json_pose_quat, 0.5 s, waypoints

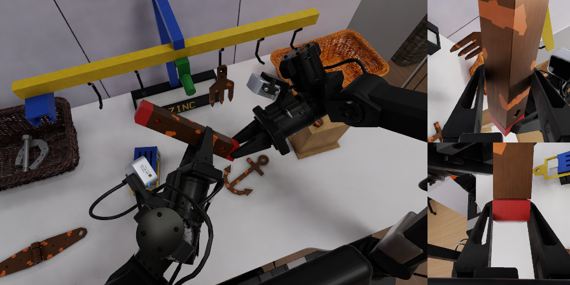R 275 -57 215, -8 95 -31, 85 -10 -52, 30. L 303 -5 248, 86 -51 4, -29 -43 85, 42. Camera 89 50 655, 43 -16 -89, -34 -94 0
{"right": {"position": [0.275, -0.057, 0.215], "rotation": [0.527, -0.696, -0.413, -0.258], "gripper": 0.030}, "left": {"position": [0.303, -0.005, 0.248], "rotation": [0.505, 0.674, 0.167, 0.513], "gripper": 0.042}}

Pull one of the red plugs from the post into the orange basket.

{"right": {"position": [0.273, -0.060, 0.204], "rotation": [0.528, -0.706, -0.406, -0.241], "gripper": 0.000}, "left": {"position": [0.312, 0.008, 0.262], "rotation": [0.504, 0.659, 0.183, 0.529], "gripper": 0.000}}
